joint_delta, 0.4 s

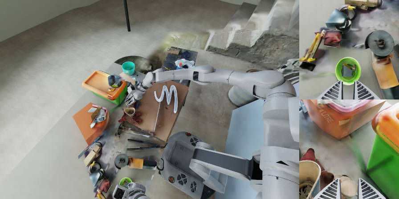R joints 10 -24 -68 -51 32 -31 30, 754 -63 92, 48 44 -76, 78 -61 14, 27. L joints 103 84 -56 -114 -143 61 60, 405 419 220, 34 4 -94, 11 -99 0, 18. Camera 338 315 1007, 25 -46 -85, -88 -47 0

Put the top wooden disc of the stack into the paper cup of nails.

R597515405451423439602497 L500500500500500500500501
